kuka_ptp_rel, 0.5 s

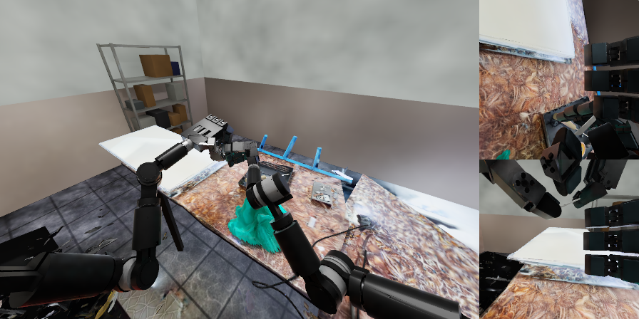R joints 139 -108 -101 -69 -60 53 114, 639 61 243, 8 98 -16, -73 16 67, 34, tips -112 -66 130, -104 -106 130, -81 -125 130, -56 -142 122. L joints -115 -95 -107 106 -49 -50 -119, 629 67 236, 22 -12 -97, 97 0 23, 27, tips -111 67 130, -106 107 116, -77 120 120, -53 137 115. Torso joints 179. Base. Camera 34 1 600, 83 -1 -55, 0 -100 0

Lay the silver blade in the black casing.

R: PTP_REL {A1 2.41, A2 1.69, A3 -5.77, A4 2.30, A5 2.42, A6 4.13, A7 3.68}
R: GRIP(21.8)
R: SET_thumb({thumb_x 0.3, thumb_y -2.5, thumb_z -2.0})
R: SET_index({index_x 8.2, index_y 10.4, index_z -4.7})
R: SET_middle({middle_x 7.9, middle_y 10.9, middle_z -4.8})
R: SET_ring({ring_x 7.2, ring_y 10.8, ring_z -4.9})
L: GRIP(26.3)
